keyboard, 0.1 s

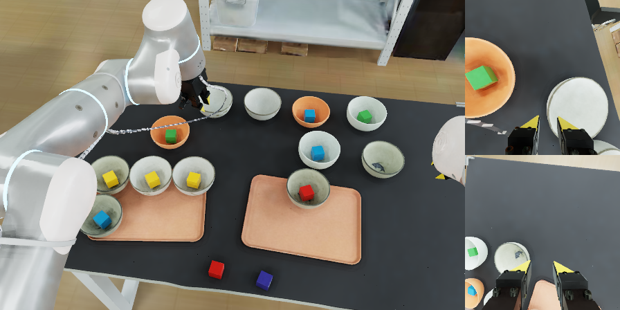R 486 762 501, -3 97 25, 13 26 -96, 25. L -85 846 782, 12 97 22, 44 -25 86, 25. Camera 940, 0 82 58, 100 0 0

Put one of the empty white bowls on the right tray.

R> x1 L> d1 f4 w1 x1
